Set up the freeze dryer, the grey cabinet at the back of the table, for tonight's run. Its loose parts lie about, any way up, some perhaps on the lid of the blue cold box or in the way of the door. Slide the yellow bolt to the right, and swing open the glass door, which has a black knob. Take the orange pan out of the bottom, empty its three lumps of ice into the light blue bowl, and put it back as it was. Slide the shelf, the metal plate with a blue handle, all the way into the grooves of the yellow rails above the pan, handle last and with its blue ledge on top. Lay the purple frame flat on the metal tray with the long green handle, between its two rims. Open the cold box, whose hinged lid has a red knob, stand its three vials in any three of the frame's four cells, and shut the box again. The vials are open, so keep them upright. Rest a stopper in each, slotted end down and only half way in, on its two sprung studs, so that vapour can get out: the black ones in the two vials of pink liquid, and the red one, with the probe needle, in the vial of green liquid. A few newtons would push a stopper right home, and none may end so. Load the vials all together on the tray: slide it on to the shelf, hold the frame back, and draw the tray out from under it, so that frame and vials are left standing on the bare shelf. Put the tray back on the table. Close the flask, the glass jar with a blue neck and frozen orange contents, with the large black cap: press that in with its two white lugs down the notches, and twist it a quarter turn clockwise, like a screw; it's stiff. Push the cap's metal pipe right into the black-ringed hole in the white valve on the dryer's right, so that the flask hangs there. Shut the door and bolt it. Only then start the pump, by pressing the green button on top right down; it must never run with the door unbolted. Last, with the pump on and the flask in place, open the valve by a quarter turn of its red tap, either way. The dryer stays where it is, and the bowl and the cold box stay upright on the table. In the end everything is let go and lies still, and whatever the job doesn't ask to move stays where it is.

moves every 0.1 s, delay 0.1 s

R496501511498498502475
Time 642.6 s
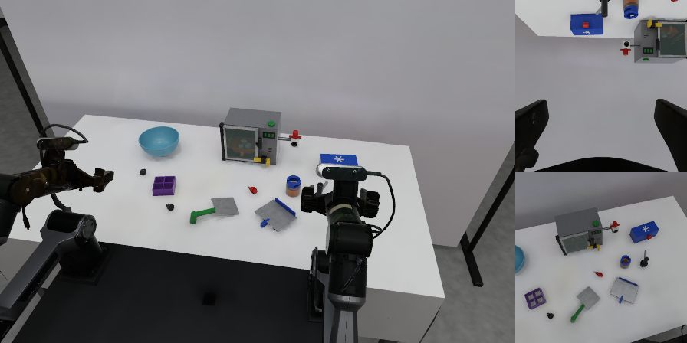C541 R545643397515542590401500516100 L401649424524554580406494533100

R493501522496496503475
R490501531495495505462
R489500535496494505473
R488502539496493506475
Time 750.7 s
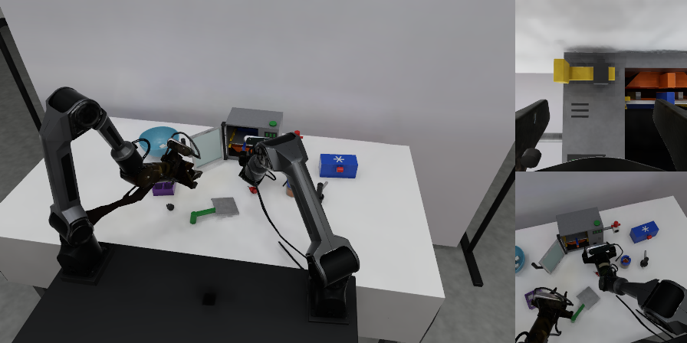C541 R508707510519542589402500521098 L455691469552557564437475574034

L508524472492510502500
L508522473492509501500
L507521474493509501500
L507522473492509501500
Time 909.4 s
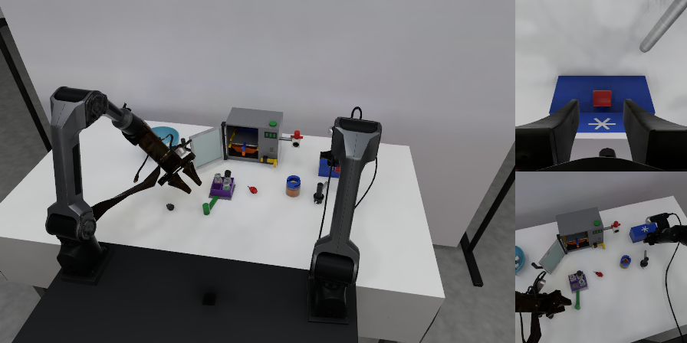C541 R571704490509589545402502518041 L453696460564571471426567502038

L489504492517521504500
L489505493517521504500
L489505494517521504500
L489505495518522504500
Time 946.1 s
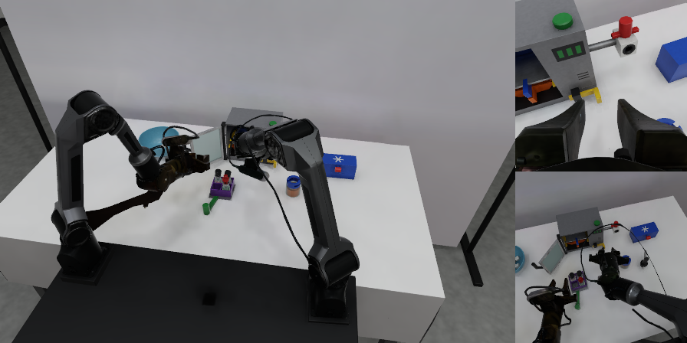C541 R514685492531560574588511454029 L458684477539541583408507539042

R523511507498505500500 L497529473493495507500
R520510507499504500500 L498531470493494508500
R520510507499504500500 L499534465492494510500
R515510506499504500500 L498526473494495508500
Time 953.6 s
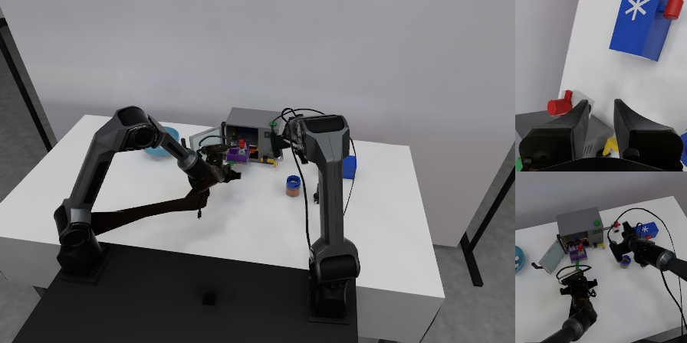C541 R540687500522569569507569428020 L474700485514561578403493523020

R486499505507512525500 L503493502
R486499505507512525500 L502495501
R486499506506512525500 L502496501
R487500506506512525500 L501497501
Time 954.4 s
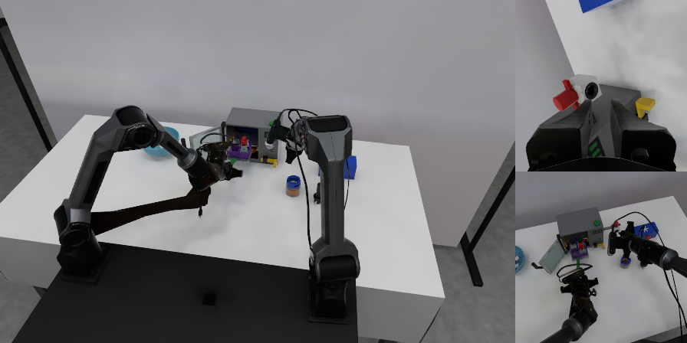C541 R533689502506569573453566442014 L476698486516559579403493525020

R487503505503511524500
R487502506503511525500
R487502506502512526500
R487502506502511526500
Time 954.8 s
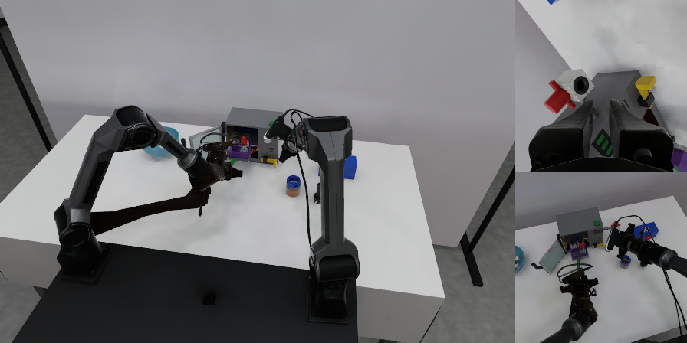C541 R530691503498567574432553450014 L476698486516559579403493525020

R487502506501511526500
R487502505501511526495
R487502505500510525495
R486501505500509525500
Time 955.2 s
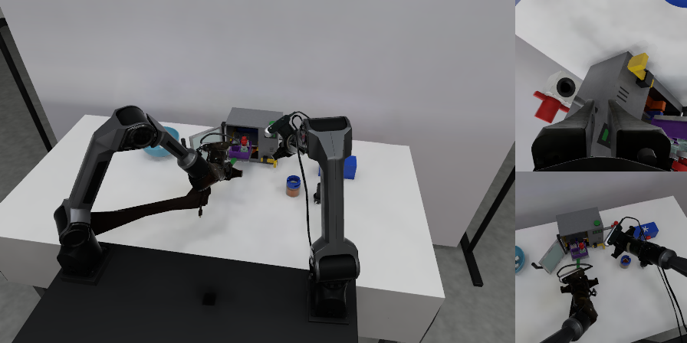C541 R526693504490566575414532461008 L476698486516559579403493525020

R486501505500510525500
R487501506500510525500
R487501506499509524500
R487501506499510525500
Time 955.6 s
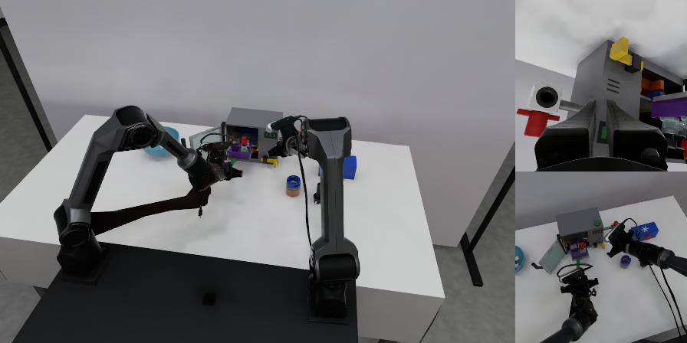C541 R522695505482564575405508470008 L476698486516559579403493525020

R487500506499510526500
R487499507500510525500
R488498507499510526500
R488499507499510526500
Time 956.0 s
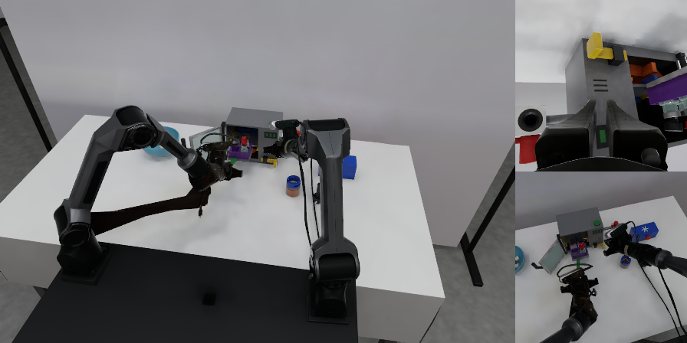C541 R518697506475560576403482482008 L476698486516559579403493525020

R488499506499510526500
R488499507499510525495
R487499507499510525495
R486499506499510525500
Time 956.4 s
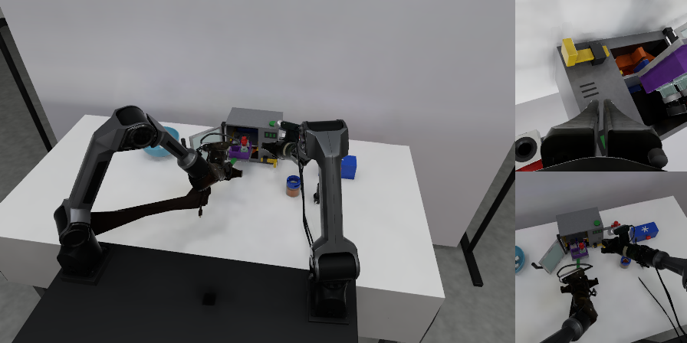C541 R515699508468555577410457494000 L476698486516559579403493525020

R485498506499509525500
R485498506499509526500
R484499506499508526500
R484499506499508526500
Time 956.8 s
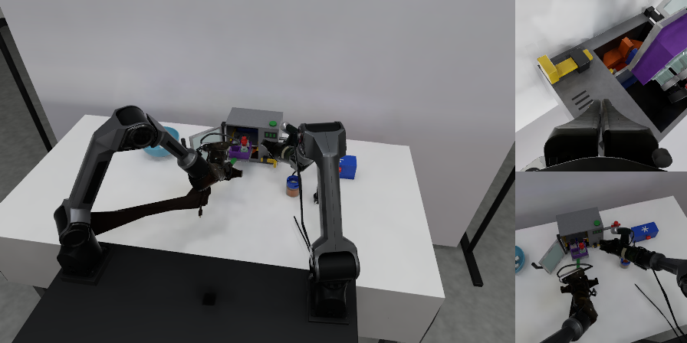C541 R512700509464549579425435506000 L476698486516559579403493525020

R484498507499508525500
R484497507499508525500
R484495508500507525500
R488493508501505518500
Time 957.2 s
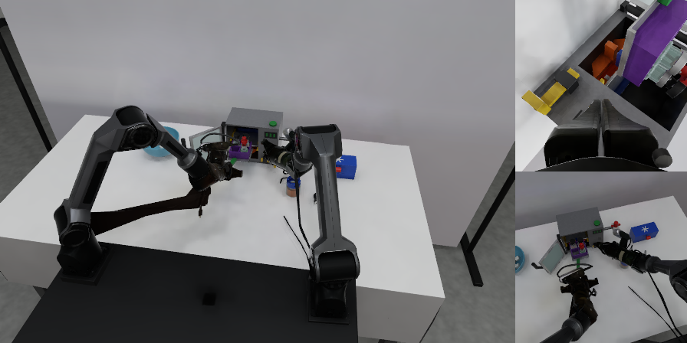C541 R507703509459543581445418516000 L476698486516559579403493525020

R489492508502505516500
R489492508502505516500
R489493507502504516500
R489493507501504517500
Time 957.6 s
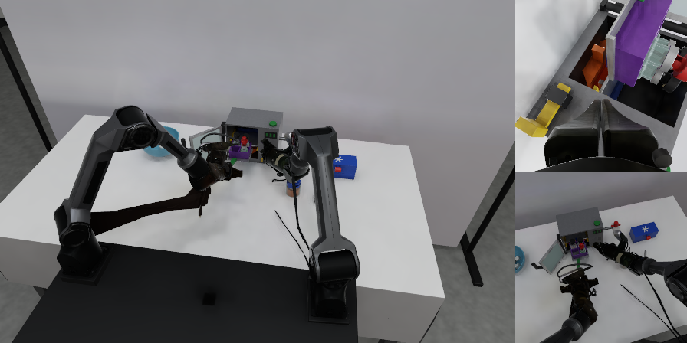C541 R505703511458537582461410520000 L476698486516559579403493525020

R489493507501504517500
R489493507502504516500
R491492506503503511500
R494491505503502506500
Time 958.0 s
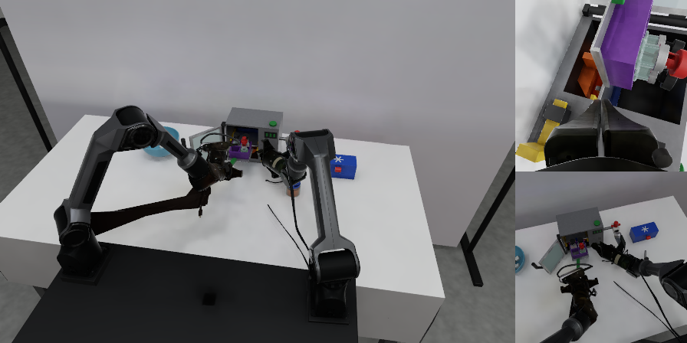C541 R502704511456532584476406524000 L476698486516559579403493525020

R496491505503501503500
R497491504503500502500
R497491504503500501500
R496491504503500501500
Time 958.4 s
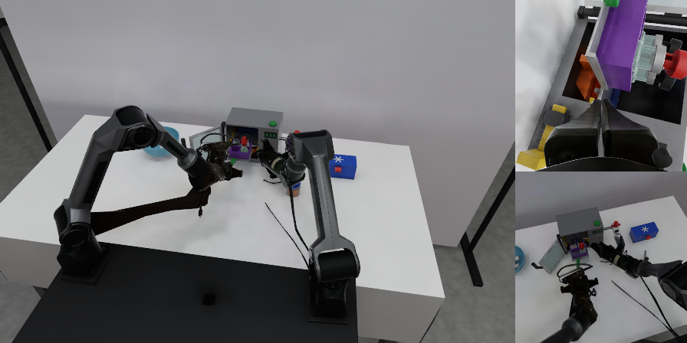C541 R502704512456531584478405524000 L476698486516559579403493525020

R497493503503500501500
R498495502
R499497501
hold
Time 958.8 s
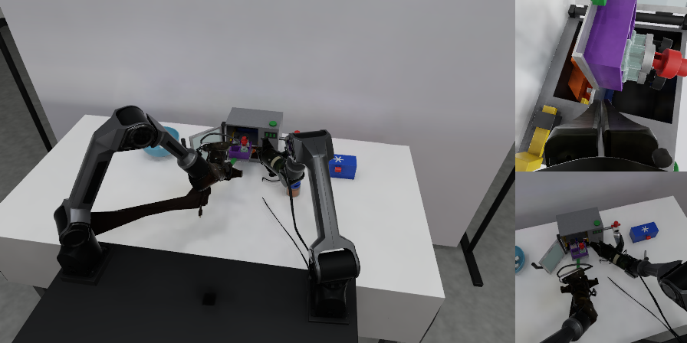C541 R501702513456529585479405521000 L476698486516559579403493525020

hold
hold
R499501500 L500500502
R498500499 L501500504
L502500507
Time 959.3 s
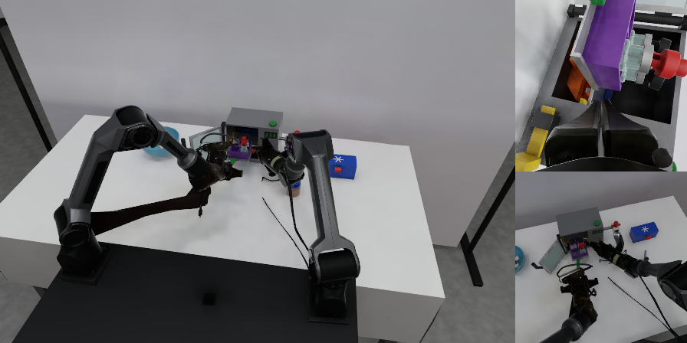C541 R501702513456528585479405521000 L475698486516560579403493525020

L503500510
L504499511
L505500512
L505501512
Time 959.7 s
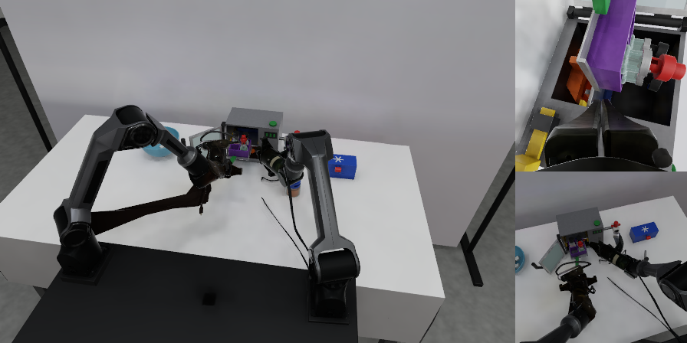C541 R501702513456528585479405521000 L475698489516560579403493524020

L506501512
L506501512
L506501512
L505501512
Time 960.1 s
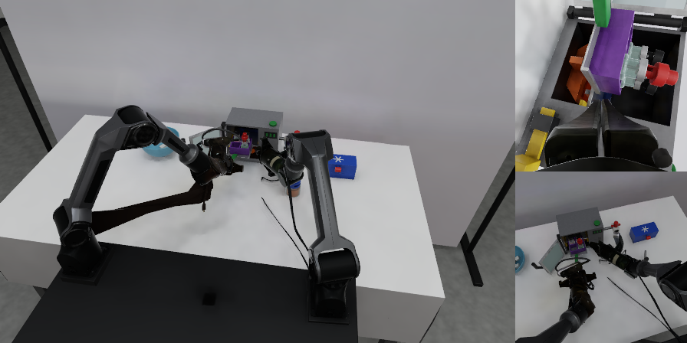C541 R501702513456528585479405521000 L476698492516559579403493525020

L505502512
L505502512
L505502512
L506502511501500499490
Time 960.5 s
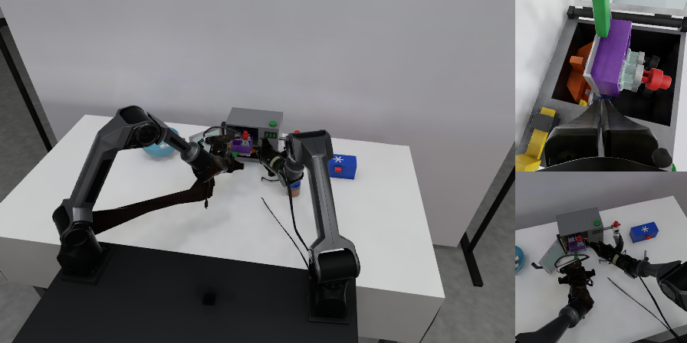C541 R501702512456529585479405521000 L477699496516560579403493525020

L506502512
L506502512
L506500513
L506500514
